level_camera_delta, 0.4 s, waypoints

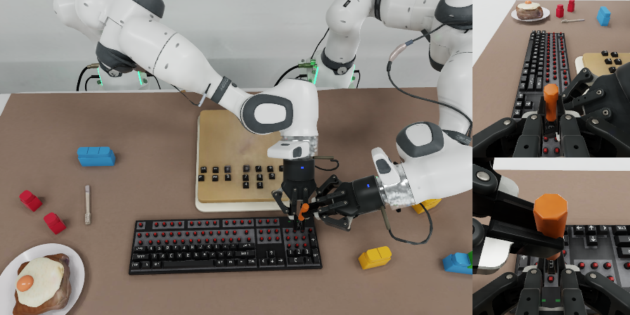R 167 800 378, 3 67 -74, -100 0 -4, 16. L 176 728 378, -86 50 -3, -4 0 100, 14. Camera 876, 2 81 59, 100 -2 0

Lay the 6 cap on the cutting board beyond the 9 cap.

R499508501501501500495 L500468503500500500486
